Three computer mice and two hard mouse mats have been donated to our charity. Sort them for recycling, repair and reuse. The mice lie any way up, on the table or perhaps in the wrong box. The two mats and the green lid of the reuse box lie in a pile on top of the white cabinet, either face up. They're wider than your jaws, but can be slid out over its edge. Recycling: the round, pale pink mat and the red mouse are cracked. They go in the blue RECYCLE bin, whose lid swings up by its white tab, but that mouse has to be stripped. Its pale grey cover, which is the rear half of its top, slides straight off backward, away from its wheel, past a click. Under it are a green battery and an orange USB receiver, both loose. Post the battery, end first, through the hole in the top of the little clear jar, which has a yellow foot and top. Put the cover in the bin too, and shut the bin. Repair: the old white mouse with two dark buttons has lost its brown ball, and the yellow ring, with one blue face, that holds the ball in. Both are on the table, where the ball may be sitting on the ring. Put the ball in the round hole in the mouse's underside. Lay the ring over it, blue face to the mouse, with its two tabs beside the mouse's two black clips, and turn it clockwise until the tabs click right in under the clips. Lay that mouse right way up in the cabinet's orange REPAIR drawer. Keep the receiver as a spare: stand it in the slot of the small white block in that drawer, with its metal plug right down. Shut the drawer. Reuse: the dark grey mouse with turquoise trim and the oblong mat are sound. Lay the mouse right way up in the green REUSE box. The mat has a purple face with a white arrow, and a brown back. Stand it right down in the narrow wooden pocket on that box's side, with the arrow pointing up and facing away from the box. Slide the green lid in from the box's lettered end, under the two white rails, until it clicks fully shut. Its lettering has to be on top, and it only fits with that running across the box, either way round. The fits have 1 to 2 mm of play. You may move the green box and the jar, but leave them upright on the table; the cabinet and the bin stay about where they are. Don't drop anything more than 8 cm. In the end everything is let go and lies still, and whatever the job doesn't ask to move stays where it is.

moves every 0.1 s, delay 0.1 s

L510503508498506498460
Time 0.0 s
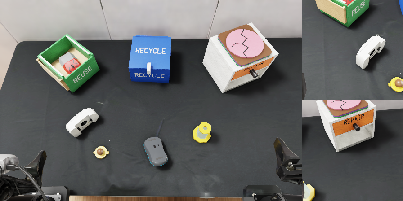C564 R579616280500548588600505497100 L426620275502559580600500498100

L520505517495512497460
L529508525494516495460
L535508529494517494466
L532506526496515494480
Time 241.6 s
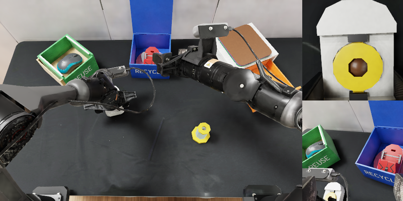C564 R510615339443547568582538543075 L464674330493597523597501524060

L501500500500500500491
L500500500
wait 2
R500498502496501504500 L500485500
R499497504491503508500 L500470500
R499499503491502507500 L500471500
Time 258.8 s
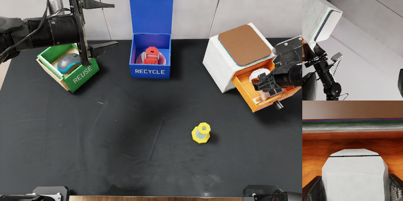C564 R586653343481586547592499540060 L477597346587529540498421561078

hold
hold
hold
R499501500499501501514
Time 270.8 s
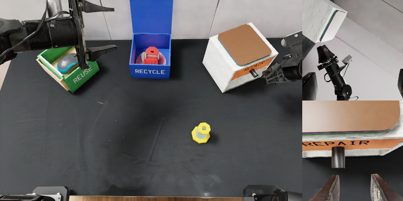C564 R588645345480585549592498540031 L476598343586533539504420560078

R471473517513503503500 L486510486507501513500
R469471519514504504500 L485510485507501515500
R477478515511504504500 L488508489505501511500
R476481516511504505500 L487508490506501511500
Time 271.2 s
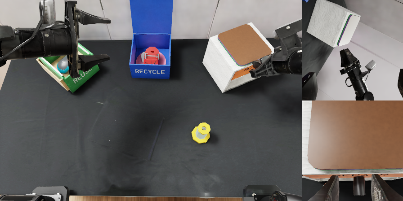C564 R578637349479577559591494540031 L473600337582542539517418554078

R472481518511504506500 L485509488506501512500
R466479520512504506500 L484510485507501514500
R475483516510504505500 L487508490505501511500
R475484517509505505500 L487508490506501511500
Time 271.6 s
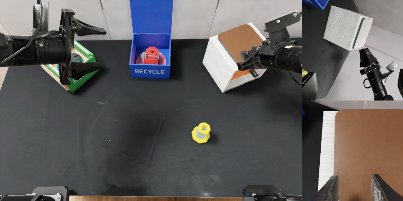C564 R568632354476570568592494539031 L469603332577550539529417548078

R471484519509505506500 L486509487506501512500
R466483522511505507500 L484510484507502514500
R474487518508504506500 L487507489505501511500
R474488520508505505500 L486508490505501511500
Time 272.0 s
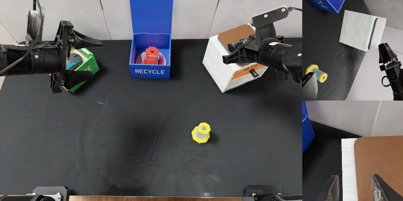C564 R557627358474561575594497535031 L465605325571558540542419542078

R470488522508506505500 L485509487506502512500
R465487525510507506500 L483510484507503514500
R475490520508506505500 L487507489505502511500
R475490520508506504500 L492504496503500506500
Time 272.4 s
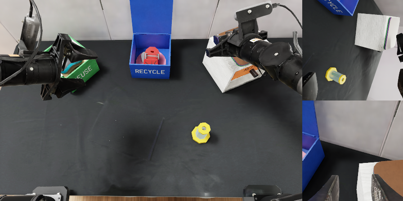C564 R547625363474554580595497532031 L461607320565564541554423535078

R470490522508507505500 L496502500501499503500
R465489524509508506500 L498501501
R474491518507507504500 L498501502
R474492518507508503500 L498500503
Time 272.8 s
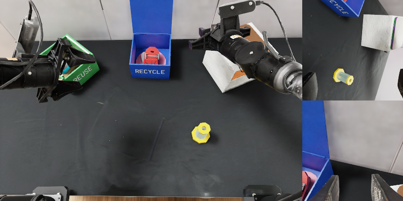C564 R538623368476547585596500527031 L460608320564565541555424535078

R470491520508509502500 L498500503
R465491523510510503500 L499500502
R475493517507508502500 L499500502
R475493516508508502500
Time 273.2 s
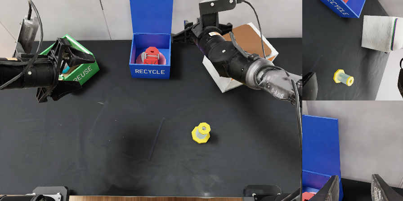C564 R526621374482539590598499520031 L460608320563565542555424535078

R471493518510510503500
R465492521512512503500
R474494515508509503500
R475494515509510503500
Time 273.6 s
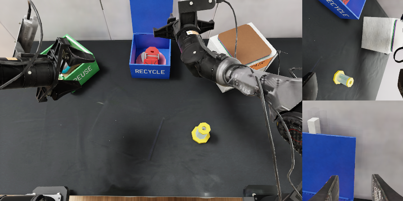C564 R515620380489530595599499512031 L460608320563565542555424535078

R473493517511511502500
R472493519512512501500
R478496512509508501500
R485497512507507500500
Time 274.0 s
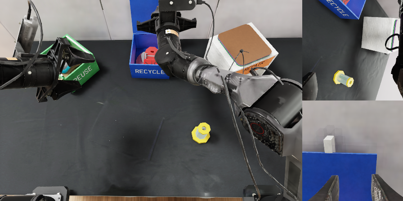C564 R506619385498519598600500503031 L460608320563565542555424535078

R490497514507506500500
R491496515507506500500
R491498512506505500500
R492498509505504500500
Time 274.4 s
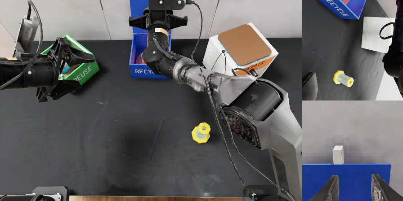C564 R503619390502513599600500498031 L460608320563565542555424535078

R493498507504504500500
R494498506504504500500
R494498506504504500500
R494499506503503501500
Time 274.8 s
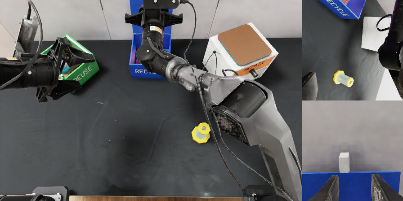C564 R501618393505509599600499495031 L460608320563565542555424535078

R495499505503503501500
R497499502502502500500
hold
hold
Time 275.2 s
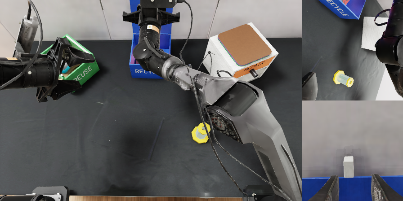C564 R500618394505508600600500495031 L460608320563565542555424535078

hold
hold
hold
hold
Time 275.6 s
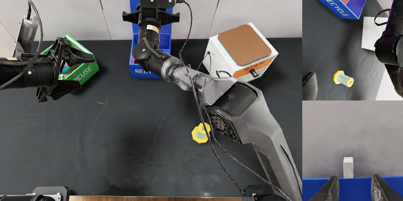C564 R500618394506507600600500494031 L460608320563565542555424535078

hold
hold
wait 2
R498501510
R497501518
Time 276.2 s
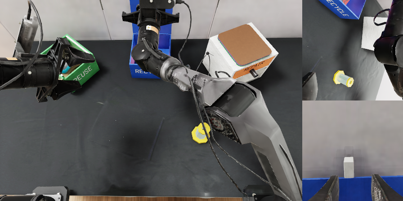C564 R500618394507506600600500493031 L460608320563565542555424535078

R498502521500500500500
R499503520
R500504518
R500503515
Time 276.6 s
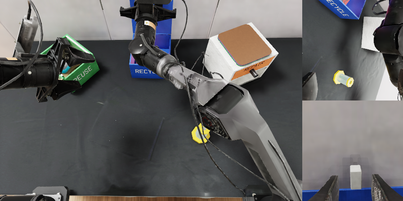C564 R498618400508505600600500492031 L460608320563565542555424535078

R499502511500498500500
R499502510
R499501511
R500501511
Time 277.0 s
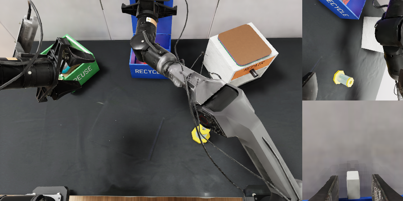C564 R499618403509505599600500491031 L460608320563565542555424535078

R500501511
R499502508
R499502506
R499501504
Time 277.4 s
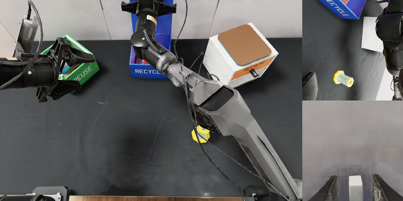C564 R499619405509505599600500491031 L460608320563565542555424535078

R499500503
R499501502
R499501502
R499501502
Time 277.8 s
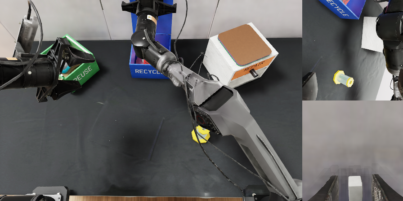C564 R499619406509505600600500491031 L460608320563565542555424535078

hold
hold
R500501500500500500495
R500501500500500500495
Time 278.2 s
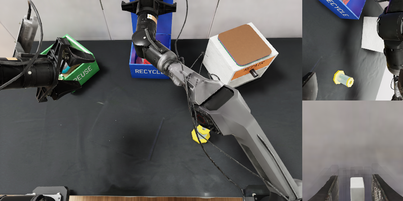C564 R498619406507505600600500493029 L460608320563565542555424535078

R500501500500500500494
R501501500500500500494
R501501500499500500494
R501501500499500500494
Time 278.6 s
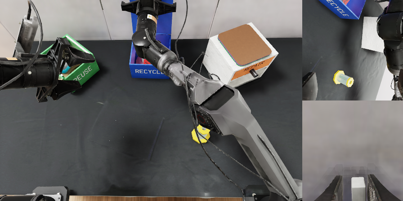C564 R498619406506505600600500493021 L460608320563565542555424535078

R501500500500500500494
R500500500500500500494
R501501500500501500494
R500500500500500500495
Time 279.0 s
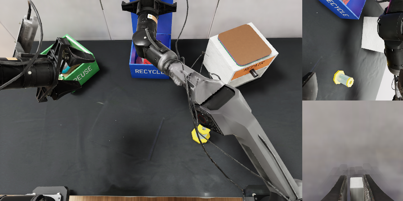C564 R499619406507505600600500493014 L460608320563565542555424535078

R500500500500500500495
R499501500500500500495
R499501500500500500495
R499500500500500500507
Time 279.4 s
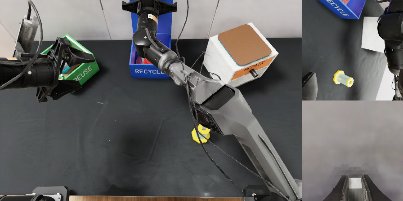C564 R499619406507505600600500493012 L460608320563565542555424535078

hold
hold
hold
R499499486498500500500
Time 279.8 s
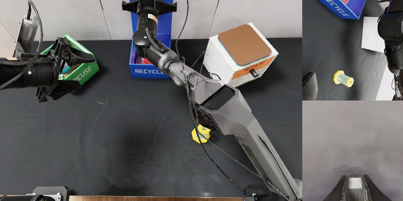C564 R499619406507505600600500493012 L460608320563565542555424535078

R498498471496500500500
R497501460495500501500
R496503455495501501500
R496508454495501501500
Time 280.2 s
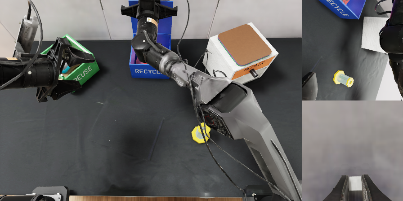C564 R498618398506510599600500494012 L460608320563565542555424535078

R496512454494501501500
R495517455494500501500
R495520456495500501500
R495524457494500501500
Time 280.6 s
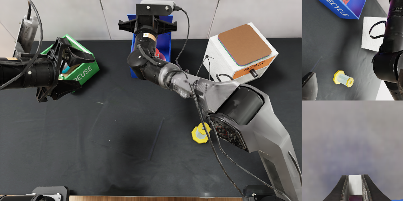C564 R498620384507516599600500493012 L460608320563565542555424535078

R495527458494500501500
R495531461494500501500
R496533462494500501500
R497524474496500501500
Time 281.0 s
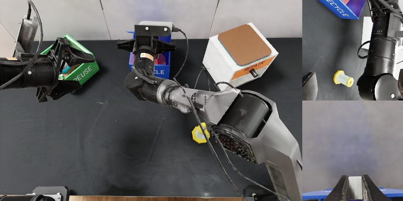C564 R497629370507522597600500493012 L460608320563565542555424535078

R497526477495500501500
R497529476495499501500
R498523481496499501500
R498526482496500501500
